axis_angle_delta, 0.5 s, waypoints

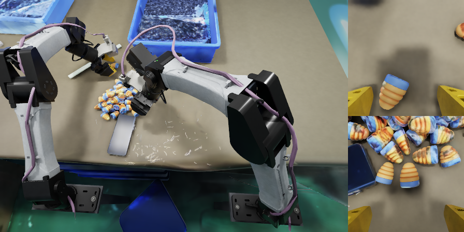R 329 90 79, 15 38 -91, 91 -42 -3, 72. L 541 274 26, 23 -54 -81, -95 -30 -7, 62. Camera 3 -40 617, 45 4 -89, 5 -100 -2

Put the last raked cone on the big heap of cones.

right position: -2.6 -6.6 5.9; rotation: 0.22 -0.37 -0.90 5.8; gripper: 7.2
left position: 0.9 0.4 0.2; rotation: -0.17 -0.98 -0.13 5.3; gripper: 6.2
